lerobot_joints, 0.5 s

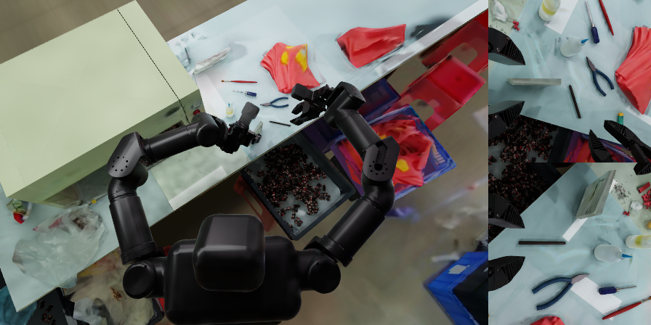R joints 75 -135 -62 -68 -50 22 61, 591 -276 96, 11 41 -91, 96 -26 0, 39. L joints 86 159 89 -91 131 43 51, 509 -85 127, 42 -34 -84, -59 -81 3, 49. Camera 72 -29 1125, 30 -2 -95, -4 -100 0
{"right_j1.pos": 74.7, "right_j2.pos": -134.9, "right_j3.pos": -62.4, "right_j4.pos": -67.9, "right_j5.pos": -50.4, "right_j6.pos": 21.6, "right_j7.pos": 60.7, "right_grip.pos": 41, "left_j1.pos": 85.7, "left_j2.pos": 159.5, "left_j3.pos": 89.1, "left_j4.pos": -90.7, "left_j5.pos": 131.2, "left_j6.pos": 43.4, "left_j7.pos": 50.6, "left_grip.pos": 52}

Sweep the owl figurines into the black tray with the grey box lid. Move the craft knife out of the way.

{"right_j1.pos": 74.7, "right_j2.pos": -134.9, "right_j3.pos": -62.4, "right_j4.pos": -67.9, "right_j5.pos": -50.4, "right_j6.pos": 21.6, "right_j7.pos": 60.7, "right_grip.pos": 42, "left_j1.pos": 85.5, "left_j2.pos": 159.3, "left_j3.pos": 89.3, "left_j4.pos": -90.9, "left_j5.pos": 131.5, "left_j6.pos": 43.4, "left_j7.pos": 50.9, "left_grip.pos": 53}
